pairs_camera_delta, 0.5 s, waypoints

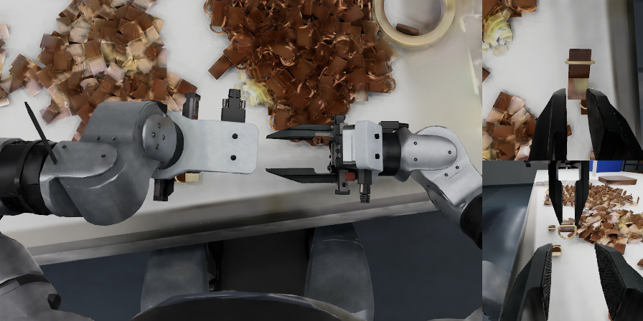R 40 -6 635, -100 -1 2, 1 -99 10, 32. L -40 -5 640, 30 8 95, -6 100 -7, 14. Camera 715, -3 -8 -100

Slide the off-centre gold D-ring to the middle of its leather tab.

R: position x=-19 y=+2 z=+3 rotation rx=-0.1 ry=-0.7 rz=-1.0 grip=+1 | L: position x=-3 y=+1 z=-1 rotation rx=-1.1 ry=+0.6 rz=-2.2 grip=-14
